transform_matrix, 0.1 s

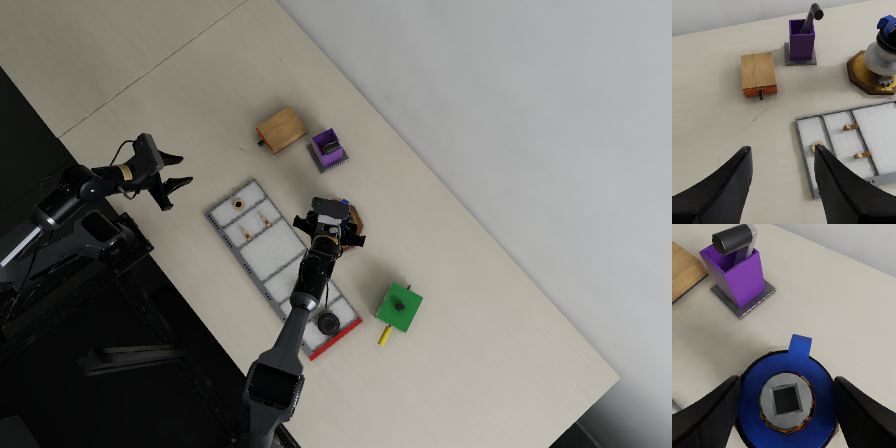R 447 10 133, 53 37 -76, 57 -82 0, 66. L 229 284 227, 73 -14 -67, -20 -98 -1, 45. Camera 278 -204 1387, 12 16 -98, 79 -61 0
right matrix: 0.625 0.573 0.530 0.447 0.436 -0.819 0.372 0.010 0.647 -0.002 -0.762 0.133; gripper: 0.066
left matrix: 0.654 -0.195 0.731 0.229 -0.135 -0.981 -0.141 0.284 0.744 -0.007 -0.668 0.227; gripper: 0.045

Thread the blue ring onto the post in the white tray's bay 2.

right matrix: 0.622 0.573 0.533 0.446 0.433 -0.819 0.375 0.009 0.652 -0.003 -0.758 0.154; gripper: 0.060
left matrix: 0.654 -0.193 0.731 0.230 -0.134 -0.981 -0.139 0.284 0.744 -0.007 -0.668 0.227; gripper: 0.046
